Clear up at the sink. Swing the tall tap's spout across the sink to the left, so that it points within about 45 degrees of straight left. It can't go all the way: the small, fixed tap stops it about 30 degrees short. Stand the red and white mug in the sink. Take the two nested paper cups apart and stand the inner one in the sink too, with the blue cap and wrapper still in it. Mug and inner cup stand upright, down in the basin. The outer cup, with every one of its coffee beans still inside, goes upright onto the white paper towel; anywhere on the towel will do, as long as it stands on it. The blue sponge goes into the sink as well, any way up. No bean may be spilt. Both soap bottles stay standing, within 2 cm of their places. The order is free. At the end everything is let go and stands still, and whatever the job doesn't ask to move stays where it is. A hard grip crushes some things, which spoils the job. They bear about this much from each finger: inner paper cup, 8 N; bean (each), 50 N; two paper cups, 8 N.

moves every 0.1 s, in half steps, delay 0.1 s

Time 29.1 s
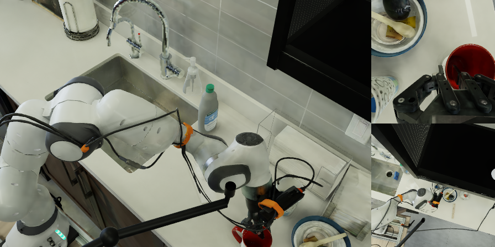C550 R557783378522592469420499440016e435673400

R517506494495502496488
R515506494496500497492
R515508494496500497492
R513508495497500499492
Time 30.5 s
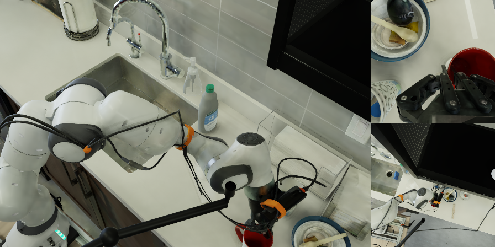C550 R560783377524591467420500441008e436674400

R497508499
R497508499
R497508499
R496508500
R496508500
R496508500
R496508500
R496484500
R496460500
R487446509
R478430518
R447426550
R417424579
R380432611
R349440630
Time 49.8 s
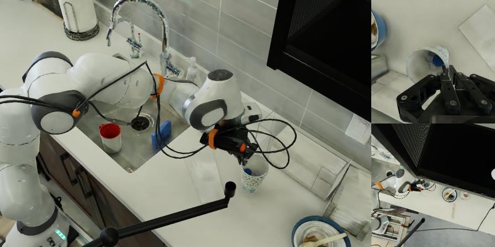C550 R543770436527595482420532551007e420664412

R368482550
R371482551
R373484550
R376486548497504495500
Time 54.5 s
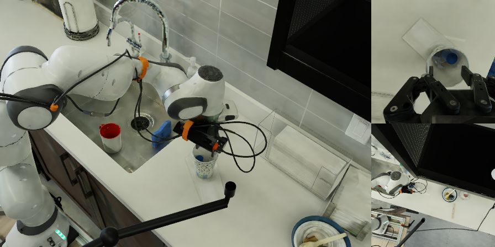C550 R514770447500600499417500556054e410659410

hold
hold
hold
hold
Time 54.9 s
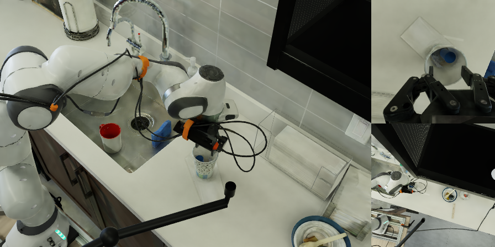C550 R514770447499600500417500555054e410659410

hold
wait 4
R500514500
R502528499
R502540499
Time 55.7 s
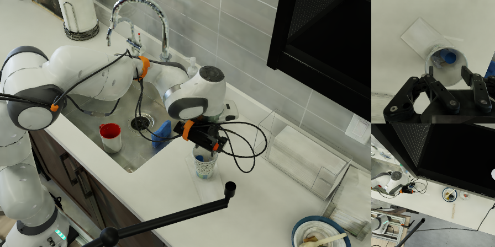C550 R514771447499600500417499556054e410659410

R504550500
R505546502
R505540502
R504526503
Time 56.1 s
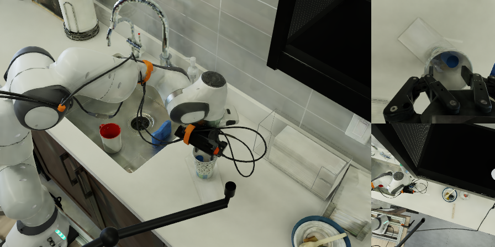C550 R514778447497600499417498556054e413660411

R503516501502500495500
R501508502504500494500
R501508502504500494500
R500508500504500494500
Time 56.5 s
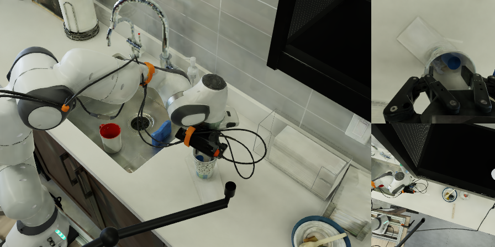C550 R514779447497600499417498556054e414661412

R500508500502500495500
R500508500
R500508500
R497506499
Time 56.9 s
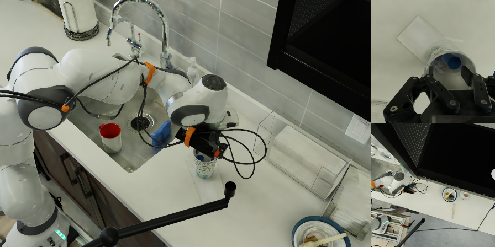C550 R515779447498600499417499556054e414661412

R495506498
R495506498
R495504498
R495504498
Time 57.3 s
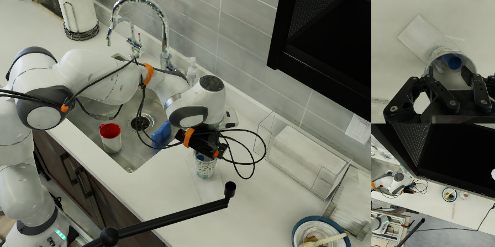C550 R515779447500600500417500556054e414661412

R495504498
R496502497
R497502499
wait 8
R497494499
R497486499
R497472499
R497460499
R497448499
R497436499
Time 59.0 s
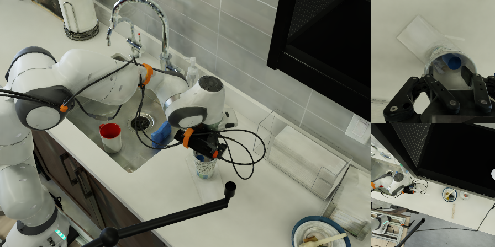C550 R515779447500600500417500556054e413660411

R499440498
R502448499
R504458498
R504466500
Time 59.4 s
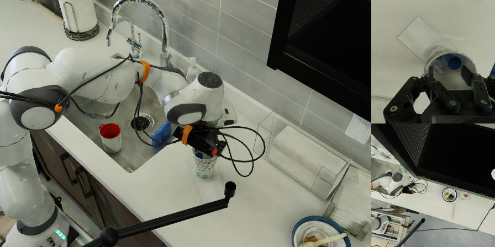C550 R514775447500600501417500556054e411659410

R504470500
R504470500
R506472499
R507476501
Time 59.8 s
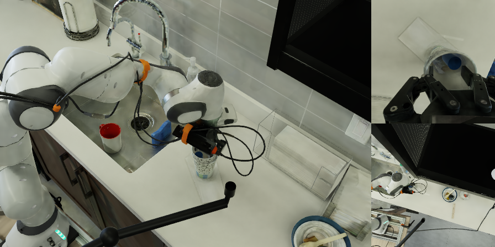C550 R514774447499600500417499556054e411659410

R506486499
R504498498
R504504498
R501508497
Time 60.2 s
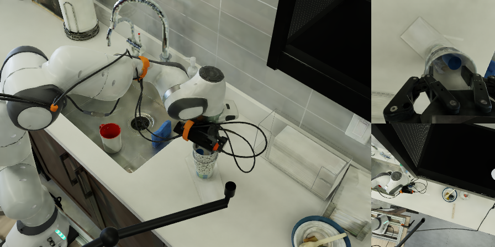C550 R514771447500600500417499555054e410659410

R502508499
R502506499
R502506499
R502506499
R502506499
hold
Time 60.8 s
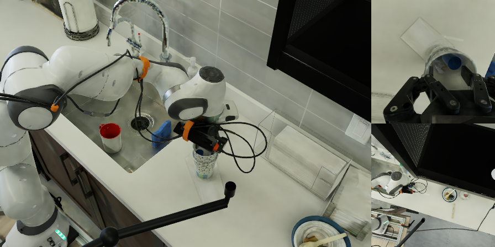C550 R514771447499600500417500555054e410659410

hold
hold
hold
R504498503
R504498503
R504498503
R502498504
R502498504
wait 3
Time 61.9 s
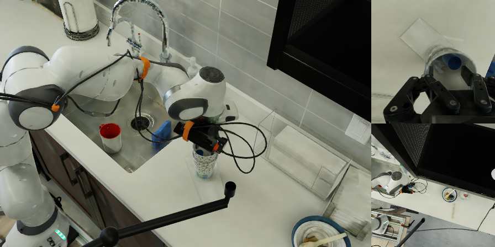C550 R514771447499600500417500556054e410659410

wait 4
R499476498
R499450498
R499420498
R492396497
R483382498
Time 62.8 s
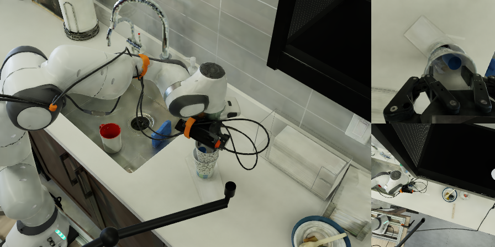C550 R516766448501600500417501556054e409658409

R479378498
R450402512
R423426526
R386468545
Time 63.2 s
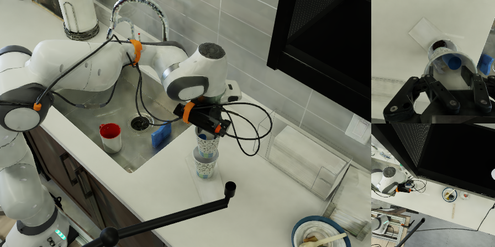C550 R515750449502600501417501556054e403656407

R358498557
R338522561
R330532558
R333536555
